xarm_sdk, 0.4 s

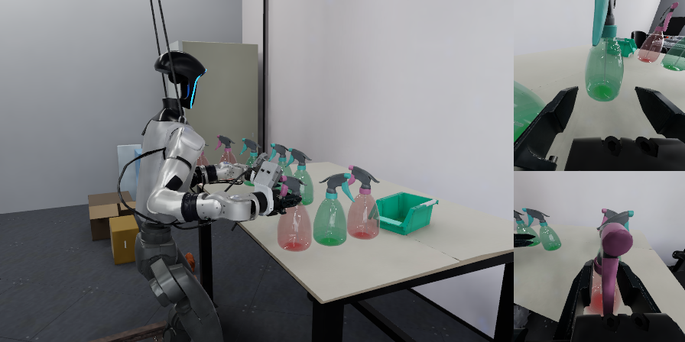R 197 -336 138, 97 23 -8, 23 -97 -2, 30. L 374 39 69, 67 -72 -16, -73 -69 3, 81. Camera -276 -1116 409, 42 88 -22, 90 -43 0
right.set_servo_cartesian([196.6, -336.1, 137.6, -164.7, -85.2, -1.7])
right.set_gripper_position(311)
left.set_servo_cartesian([373.7, 39.4, 69.3, 169.4, -80.7, -36.2])
left.set_gripper_position(844)

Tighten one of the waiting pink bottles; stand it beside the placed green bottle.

right.set_servo_cartesian([193.0, -338.8, 132.8, -167.0, -83.4, 0.1])
right.set_gripper_position(0)
left.set_servo_cartesian([375.4, 38.5, 77.6, 173.7, -82.0, -40.5])
left.set_gripper_position(850)
